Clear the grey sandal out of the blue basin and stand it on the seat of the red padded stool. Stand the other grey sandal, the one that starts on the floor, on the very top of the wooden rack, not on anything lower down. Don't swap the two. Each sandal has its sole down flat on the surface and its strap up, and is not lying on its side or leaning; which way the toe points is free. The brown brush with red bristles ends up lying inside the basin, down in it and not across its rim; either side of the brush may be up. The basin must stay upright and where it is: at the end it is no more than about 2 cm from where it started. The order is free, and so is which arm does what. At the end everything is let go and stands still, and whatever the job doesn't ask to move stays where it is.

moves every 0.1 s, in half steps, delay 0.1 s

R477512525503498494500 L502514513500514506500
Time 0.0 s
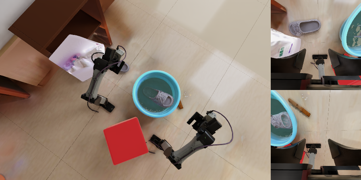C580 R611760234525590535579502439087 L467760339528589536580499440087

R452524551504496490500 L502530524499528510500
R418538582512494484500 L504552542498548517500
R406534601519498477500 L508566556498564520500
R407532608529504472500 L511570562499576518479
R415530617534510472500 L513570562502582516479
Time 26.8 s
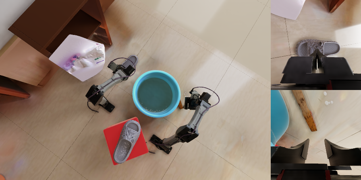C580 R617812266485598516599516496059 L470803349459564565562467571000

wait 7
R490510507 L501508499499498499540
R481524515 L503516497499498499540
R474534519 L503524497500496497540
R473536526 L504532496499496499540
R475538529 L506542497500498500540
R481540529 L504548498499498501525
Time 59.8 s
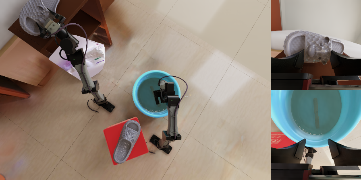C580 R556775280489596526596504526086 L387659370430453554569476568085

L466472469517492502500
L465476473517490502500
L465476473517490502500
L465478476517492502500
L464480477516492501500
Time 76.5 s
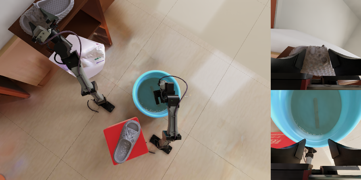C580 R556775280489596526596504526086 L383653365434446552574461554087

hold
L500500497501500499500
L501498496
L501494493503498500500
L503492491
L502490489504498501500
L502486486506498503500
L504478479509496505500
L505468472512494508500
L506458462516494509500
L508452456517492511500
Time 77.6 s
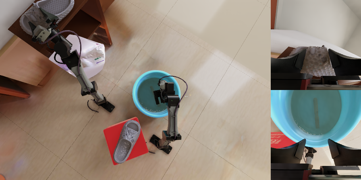C580 R556775280489596526596504526086 L382653366434445552574462555087

L508446450522492512500
L510440446526492513500
L512440446529496510500
L518440448530498512500
L517444453529500510500
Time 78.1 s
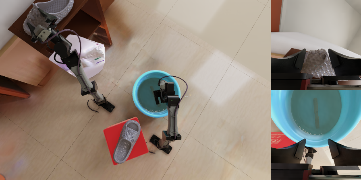C580 R556775280489596526596504526086 L381652364433444548572465560087

L518446454527502509500
L522438444530504509500
L522438444530504509500
L522440447529504508500
L522446450526504508500
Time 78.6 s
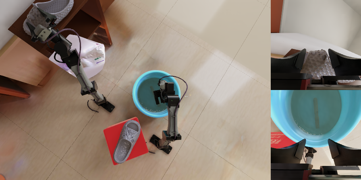C580 R556775280489596526596504526086 L381651364433442546572465560087

L518458460521504506500
L509480484511504502500
L504496498
L502504507
L502504507
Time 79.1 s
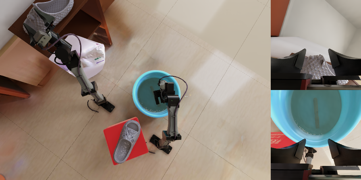C580 R556775280489596526596504526086 L383645358435435540574460555087

L502506507
L500506506
L499506507
hold
hold
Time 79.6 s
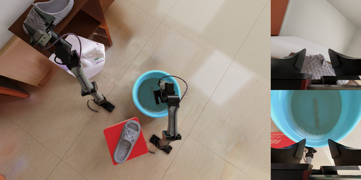C580 R556775280489596526596504526086 L383645359435436541574460555087

hold
L504494490
L508488480501500501500
L510482469504500501500
L512482464504498501500
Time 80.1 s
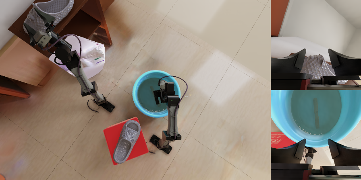C580 R556775280489596526596504526086 L384644357436435541574460554087

L515476451506498503500
L519470439509498503500
L523466428511500502500
L524466427511500502500
L522472436510498504500
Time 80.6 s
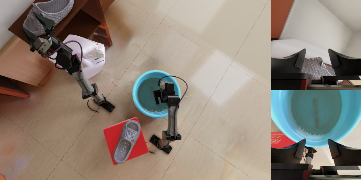C580 R556775280489596526596504526086 L388638345437431536575458551087

L518478446509498503500
L512486464
L508490477504500501500
L501498493
hold
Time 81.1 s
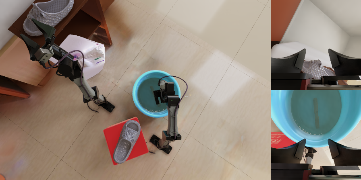C580 R556775280489596526596504526086 L391634336439428532576457549087

hold
L497502506
L497504509
L496504507
L496504507
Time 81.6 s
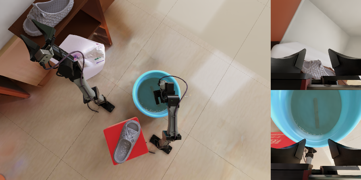C580 R556775280489596526596504526086 L391634336439428532576457549087

hold
hold
hold
hold
hold
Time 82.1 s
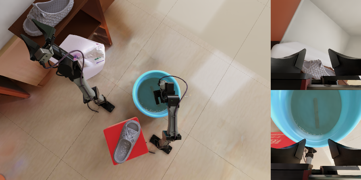C580 R556775280489596526596504526086 L390634337438428532576457549087

hold
hold
hold
hold
hold
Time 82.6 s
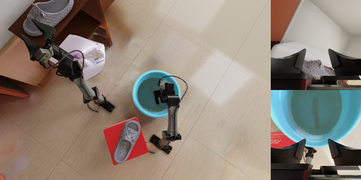C580 R556775280489596526596504526086 L390634337439428532576457549087

hold
hold
hold
hold
hold
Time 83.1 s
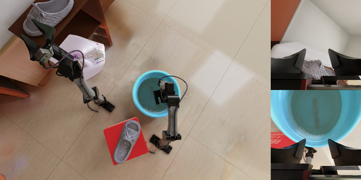C580 R556775280489596526596504526086 L390634337439428532576457549087

done
